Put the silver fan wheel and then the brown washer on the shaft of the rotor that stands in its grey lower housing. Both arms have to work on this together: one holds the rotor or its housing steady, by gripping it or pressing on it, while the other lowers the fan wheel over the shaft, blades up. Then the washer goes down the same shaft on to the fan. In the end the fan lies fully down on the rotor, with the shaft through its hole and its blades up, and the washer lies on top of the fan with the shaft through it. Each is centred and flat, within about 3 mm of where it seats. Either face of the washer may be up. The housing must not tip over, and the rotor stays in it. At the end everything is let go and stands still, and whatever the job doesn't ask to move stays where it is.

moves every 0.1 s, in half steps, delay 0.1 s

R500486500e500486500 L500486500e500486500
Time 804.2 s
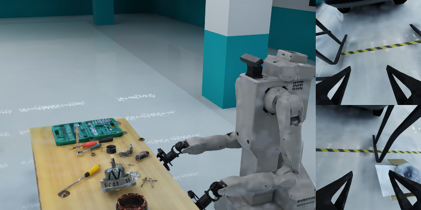C519 R497807790422560483467485593089e643776831 L539806657426560470472513595089e681776711 E500527

R499474497e498472499 L504478501e503472503
R499462496e498462499 L504464501e503462503
R499458496e498460499 L504462501e504460501
R501458496e500456500 L504462501e504456501
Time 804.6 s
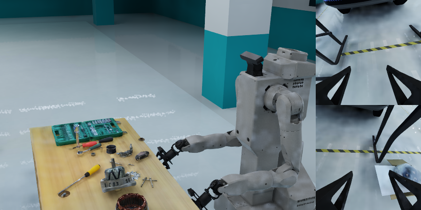C519 R497803790422560483467485593089e643772831 L539802657426560470472513595089e681772711 E500527

R501458496e500456500 L504460501e503456503
R499458496e498456499 L504460501e503456503
R499458496e498456499 L504460501e503456503
R499458496e498454499 L504460501e503454503
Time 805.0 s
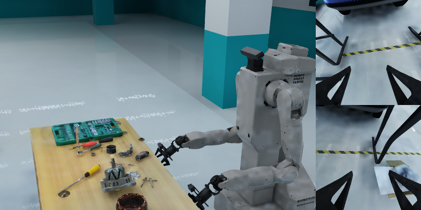C519 R497796790422560483467485593089e643766831 L539796657426560470472513595089e681766711 E500527

R501458496e498454499 L504460501e504454501
R501458496e498456499 L504460501e504456501
R499460496e498456499 L504462501e503456503
R499458496e498456499 L504460501e503456503
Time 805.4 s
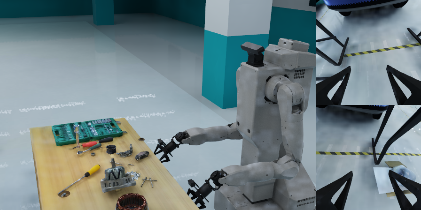C519 R497789790422560483467485593089e643759831 L539789657426560470472513595089e681759711 E500527

R499458496e498454499 L504460501e503456503
R501458496e498456499 L504460501e503456503
R499458496e498456499 L504460501e503456503
R501460496e498456499 L504460501e504456501
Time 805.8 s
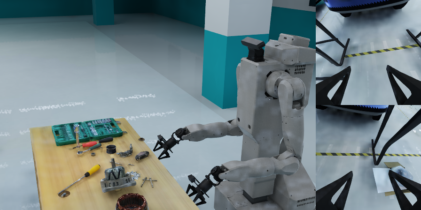C519 R497781790422560483467485593089e643751831 L539781657426560470472513595089e681751711 E500527

R499458496e498454499 L504460501e504454501
R499458496e498454499 L504460501e504454501
R499458496e498454499 L504460501e503456503
R501460496e501456498 L504462501e503456503
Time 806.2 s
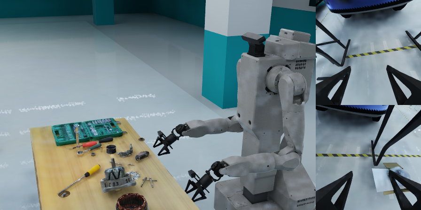C519 R497774790422560483467485593089e643744831 L539774657426560470472513595089e681744711 E500527

R501460496e500456500 L504462501e503456503
R501458496e500456500 L504460501e503456503
R501458498e500456500 L504460501e503456503
R501458498e498456499 L504460501e502456501
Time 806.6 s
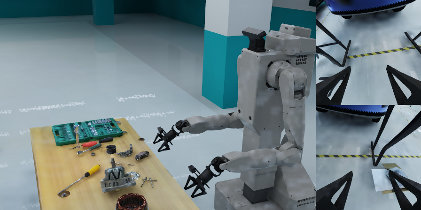C519 R497767790422560483467485593089e643737831 L539767657426560470472513595089e681737711 E500527

R499458496e498454499 L504460501e504454501
R499456496e498454499 L504460501e502454501
R501456498e498454499 L504458501e501456503
R501458498e500456500 L504460501e502456501
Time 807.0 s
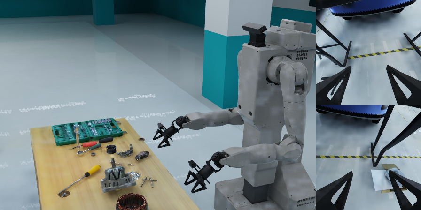C519 R497760790422560483467485593089e643730831 L539760657426560470472513595089e681730711 E500527

R499458496e499456497 L502460501e502456501
R499458496e499456497 L502458501e502456501
R501458496e500456500 L504460501e501456503
R501458498e500456500 L504460501e503456503
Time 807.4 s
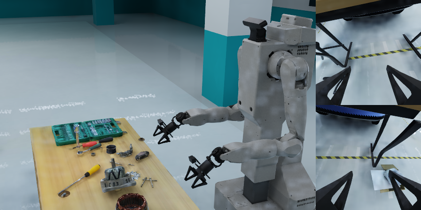C519 R497754790422560483467485593089e643724831 L539754657426560470472513595089e681724711 E500527

R501458498e500454500 L504460501e501454503
R501458498e498454499 L502458501e502454501
R501456498e498456499 L502458501e502456501
R499458496e498456499 L504460499e502456501
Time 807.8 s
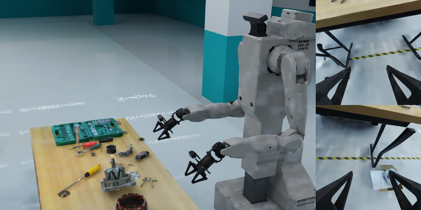C519 R497746790422560483467485593089e643716831 L539746657426560470472513595089e681716711 E500527

R499458497e498456499 L504460501e504456501
R499458497e498454499 L504460501e502454501
R501458496e500454500 L504460501e502456501
R501458496e500456500 L504460501e501456503
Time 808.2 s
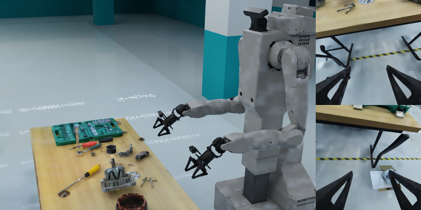C519 R497739790422560483467485593089e643709831 L539739657426560470472513595089e681709711 E500527

R501458498e500456500 L502460501e501456503
R501458498e500456500 L502458501e501456503
R501458496e500456500 L504460501e502454501
R499458496e498456499 L504460501e504454501
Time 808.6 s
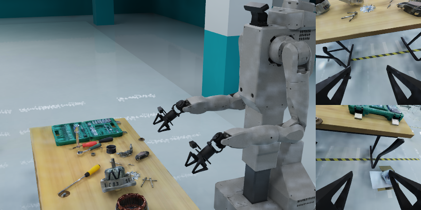C519 R497732790422560483467485593089e643702831 L539732657426560470472513595089e681703711 E500527

R499458497e499456497 L504460501e502454501
R501456498e501456498 L504460501e502456501
R501458496e500456500 L504460501e502456501
R501458498e500456500 L502458501e501456503
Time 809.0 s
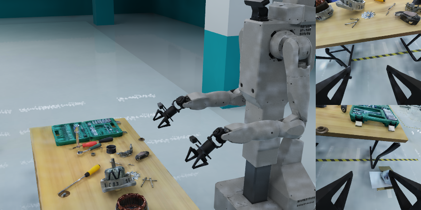C519 R497725790422560483467485593089e643695831 L539725657426560470472513595089e681695711 E500527

R499458497e498454499 L502458501e501454503
R501458496e498454499 L504458501e502454501
R501456498e500454500 L504460501e504456501
R501458498e498456499 L504460501e502456501
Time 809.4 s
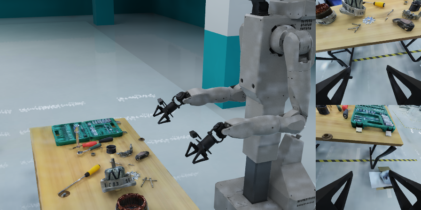C519 R497718790422560483467485593089e643688831 L539718657426560470472513595089e681688711 E500527

R499458496e498456499 L502460501e501456503
R499458497e498456499 L504460501e501456503
R499456497e498456499 L504460501e502456501
R501458496e500456500 L504460501e502456501
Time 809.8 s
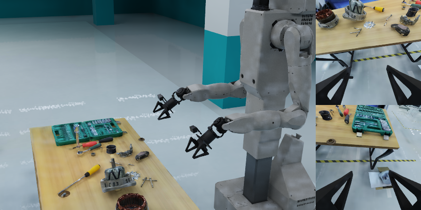C519 R497711790422560483467485593089e643682831 L539711657426560470472513595089e681682711 E500527

R501470496e500466500 L502470501e502466501
R501484498e500480500 L502484501e501480503
R499494497e498490499 L504498501e501490503
Re499494497 L504502501e503494503
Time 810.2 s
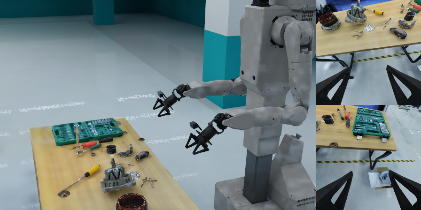C519 R497707790422560482467485593089e643677831 L539706657426560470472513595089e681677711 E500527

Re501494498 L504502501e502494501
Re500494500 L504502501e502494501
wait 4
R500484500e500484500 L500484500e500484500
R500470500e500470500 L500470500e500470500
R500460500e500458500 L500460500e500458500
R500456500e500456500 L500456500e500456500
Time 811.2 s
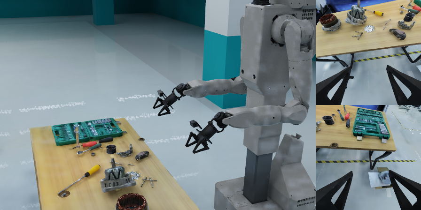C519 R497705790422560483467485593089e643675831 L539704657426560470472513595089e681675711 E500527

R500454500e500456500 L500454500e500456500
R501454498e500456500 L500454500e500456500
R501456498e500454500 L500456500e500454500
R500456500e500454500 L500454500e500454500
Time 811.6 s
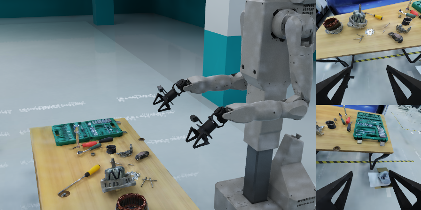C519 R497698790422560483467485593089e643668831 L539697657426560470472513595089e681668711 E500527

R500454500e500456500 L500454500e500456500
R500454500e500456500 L500456500e500456500
R500454500e500456500 L500456500e500456500
R500454500e500456500 L500454500e500456500
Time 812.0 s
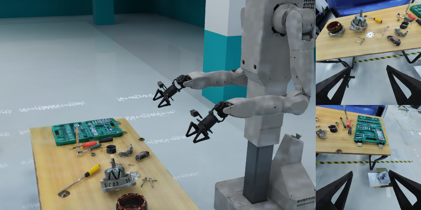C519 R497691790422560483467485593089e643661831 L539690657426560470472513595089e681661711 E500527

R500454500e500456500 L500456500e500456500
R500454500e500454500 L500456500e500454500
R501454498e500454500 L500454500e500454500
R499454497e500454500 L500454500e500454500
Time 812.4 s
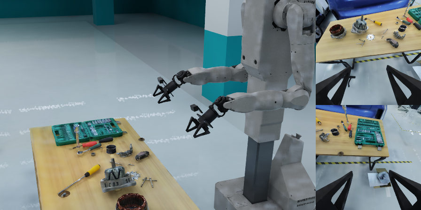C519 R497684790422560483467485593089e643654831 L539683657426560470472513595089e681654711 E500527

R498456499e500456500 L500454500e500456500
R500454500e500456500 L500456500e500456500
R500456500e500456500 L500456500e500456500
R500456500e500456500 L500454500e500456500
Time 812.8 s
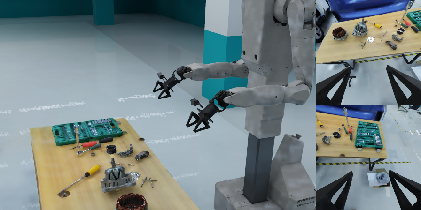C519 R497677790422560483467485593089e643647831 L539676657426560470472513595089e681647711 E500527

R500454500e500456500 L500456500e500456500
R500456500e500454500 L500454500e500454500
R500456500e500456500 L500456500e500456500
R498470499e500470500 L500470500e500470500
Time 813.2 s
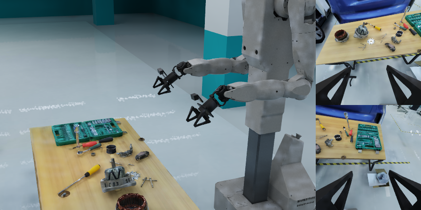C519 R497670790422560483467485593089e643640831 L539669657426560470472513595089e681640711 E500527

R498484499e500486500 L500486500e500486500
R500494500e500494500 L500494500e500494500
Re500498500 Le500498500
Re500498500 Le500498500
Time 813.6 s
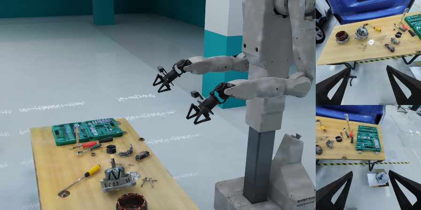C519 R497667790422560483467485593089e643637830 L539666657426560470472513595089e681637710 E500527

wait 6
B504503500
B508505500
B512508500
B516510500
B518511500
B519512500
B519512500
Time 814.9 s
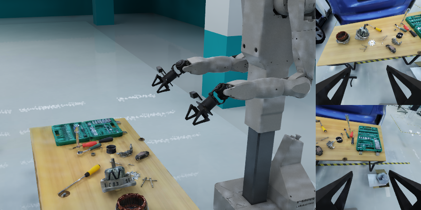C519 R495667787422560483467485593089e641637828 L537666654426560470472513595089e679637708 E500527

B519512500
B520512500
B520511500
B520511500
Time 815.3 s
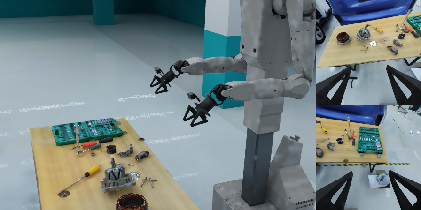C519 R492667783422560483467485593089e639637824 L535666650426560470472513595089e677637704 E500527

B519511500
B519512500
B519512500
B519512500
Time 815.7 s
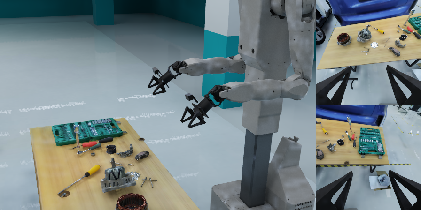C519 R489667779422560483467485593089e635637820 L531666646426560470472513595089e674637700 E500527

B519512500
B519511500
B519511500
B519511500
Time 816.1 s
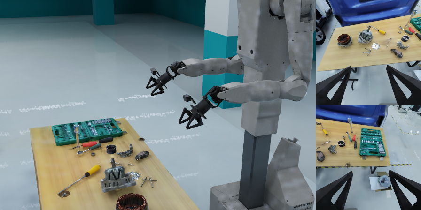C519 R486667775422560483467485593089e632637816 L528666642426560470472513595089e671637696 E500527

B520512500
B520512500
B520512500
B519512500
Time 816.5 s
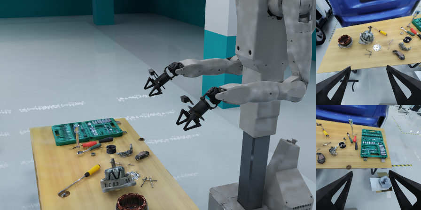C519 R483667771422560483467485593089e629637812 L525666638426560470472513595089e668637692 E500527

B519512500
B519511500
B519511500
B519511500
